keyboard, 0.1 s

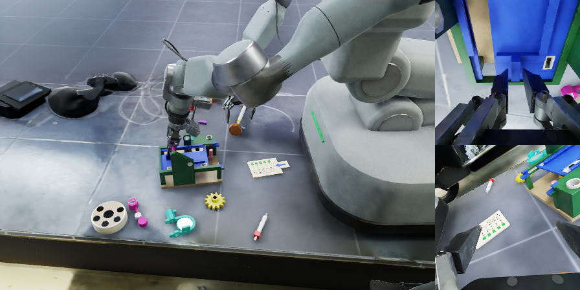R 80 767 1025, -7 39 -92, -90 37 22, 92. L -164 785 860, -25 97 -4, 14 0 -99, 17. Camera 873, 0 65 76, 100 0 0

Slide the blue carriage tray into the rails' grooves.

L> d2 r9 s3
